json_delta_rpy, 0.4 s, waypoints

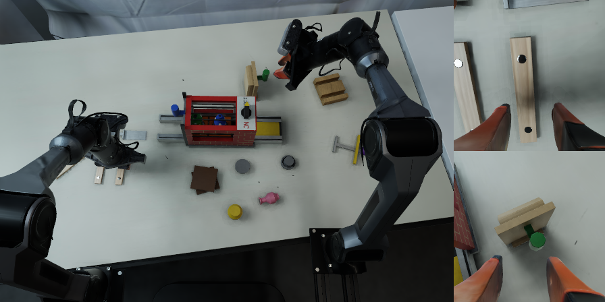R 456 -223 158, 30 49 -82, 86 -51 0, 31. L 293 224 39, -1 0 -100, -25 -97 0, 31. Camera 6 -2 869, 32 -7 -94, -14 -99 2

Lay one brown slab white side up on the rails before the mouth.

{"right": {"position": {"x": 0.0, "y": 0.1, "z": 0.0}}, "left": {"position": {"x": -11.3, "y": -27.9, "z": 21.3}, "rotation": {"roll": 7.0, "pitch": -2.8, "yaw": -26.6}}}
